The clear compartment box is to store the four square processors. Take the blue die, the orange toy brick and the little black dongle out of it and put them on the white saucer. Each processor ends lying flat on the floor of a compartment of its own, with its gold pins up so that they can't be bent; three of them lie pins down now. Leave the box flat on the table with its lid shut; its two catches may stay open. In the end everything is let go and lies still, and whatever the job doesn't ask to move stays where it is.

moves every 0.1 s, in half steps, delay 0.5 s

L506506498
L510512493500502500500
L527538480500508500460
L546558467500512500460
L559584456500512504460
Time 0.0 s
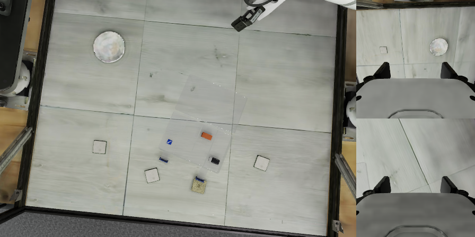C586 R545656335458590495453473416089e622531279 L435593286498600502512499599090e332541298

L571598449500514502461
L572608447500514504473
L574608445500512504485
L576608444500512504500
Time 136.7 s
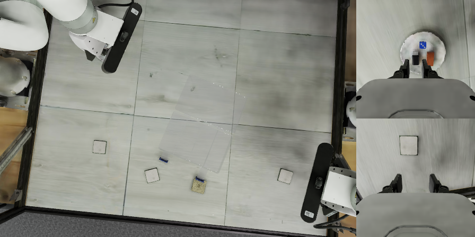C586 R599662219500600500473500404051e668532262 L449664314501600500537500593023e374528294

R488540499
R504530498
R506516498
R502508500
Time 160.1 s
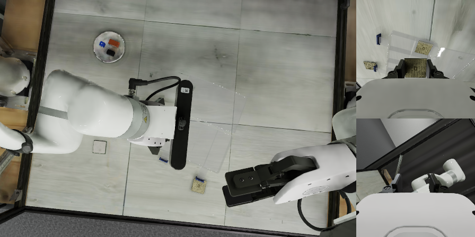C586 R520581230402499478510587451051e632528264 L496655253531595493513503599040e397534279

L502516498
L500508500
hold
hold
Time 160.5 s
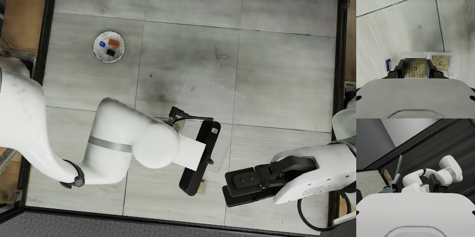C586 R520581230402499478510587451051e632528264 L495666245501600500536500593040e410541272

hold
hold
L500502500500500500514
L500502500500500500509
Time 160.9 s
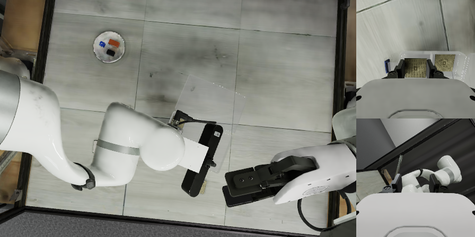C586 R520581230402499478510587451051e632528264 L496669245500600500537500593040e413543271

L500500500500500500506
hold
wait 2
R498506496502500496500
R495512492502498494500
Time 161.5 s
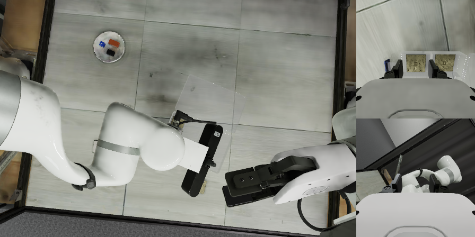C586 R520581230402499478510587451051e632528264 L496669245500600500537500593048e413543271

R492534476503492486500 L500496500
R486562469506488475500 L500492500
R483588457511484463500 L492480501500506500500
R481608453515482455500 L484472499500514500500
R483610455515484453500 L456472495500534498505
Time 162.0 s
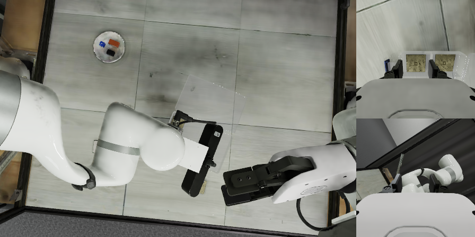C586 R519582229402501478512587452051e632528264 L496669245500600500537500593048e413543271

R483616463519486451500 L427476493500552500505
R490608469519490453500 L397488489500570502500
R491600481519494455500 L385498490500582500500
R495584480517494461500 L375506491500586500500
